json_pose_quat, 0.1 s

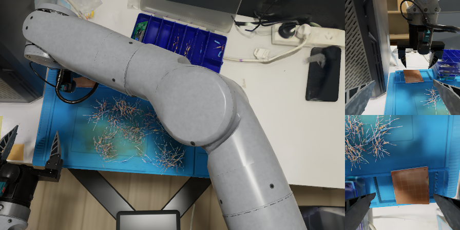R 461 149 71, 15 -1 -99, 20 98 2, 82. L 289 227 147, 96 -13 -25, -14 -99 -1, 83. Camera 137 -16 858, 26 -6 -96, -2 -100 6
{"right": {"position": [0.461, 0.149, 0.071], "rotation": [0.076, 0.100, 0.992, 0.001], "gripper": 0.082}, "left": {"position": [0.289, 0.227, 0.147], "rotation": [0.040, 0.789, -0.055, 0.611], "gripper": 0.083}}

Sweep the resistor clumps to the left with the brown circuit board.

{"right": {"position": [0.461, 0.155, 0.061], "rotation": [0.076, 0.083, 0.994, 0.002]}, "left": {"position": [0.289, 0.227, 0.148]}}
